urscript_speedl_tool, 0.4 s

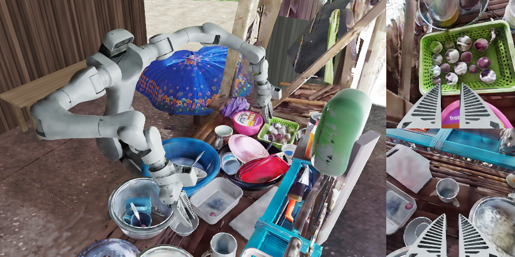R -13 877 728, 39 91 -15, -23 -6 -97, 27. L 436 995 1550, 28 96 -2, -52 13 -84, 43. Base. Camera 1080, 0 56 83, 100 0 0

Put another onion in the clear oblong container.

speedl(in_tool([0.000, 0.000, 0.000, 0.00, 0.00, 0.00]), a=5) # right
rq_move(196) # right
speedl(in_tool([0.010, 0.000, 0.004, 0.00, 0.02, -0.01]), a=5) # left
rq_move(159) # left
set_base([0.000, 0.000, 0.000])
